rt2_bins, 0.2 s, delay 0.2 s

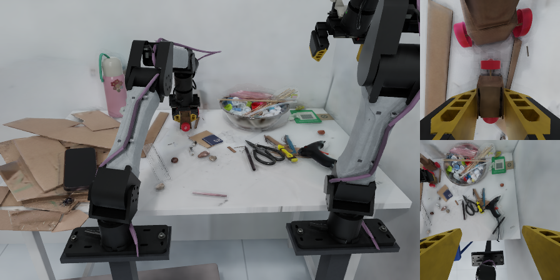R 271 -277 320, 47 0 -88, -2 -100 -1, 94. L 543 108 36, 30 1 -96, 6 -100 1, 33. Camera -477 65 509, 88 -4 -48, -4 -100 0

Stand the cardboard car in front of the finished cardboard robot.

0 128 128 128 128 128 128 0 128 128 128 128 128 128 167
